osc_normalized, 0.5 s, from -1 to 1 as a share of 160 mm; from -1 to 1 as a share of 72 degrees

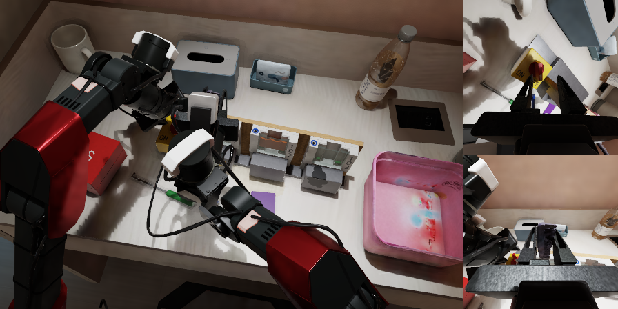R 433 104 216, 100 7 1, 7 -100 -1, 24. L 451 203 108, 44 -12 -89, 59 -71 38, 41. Camera 46 -7 692, 49 10 -86, 21 -98 0

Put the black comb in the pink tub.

[-0.132, 0.002, 0.085, -0.008, 0.007, -0.001, 1.00, 0.000, 0.000, 0.000, 0.000, 0.000, 0.000, 0.17]
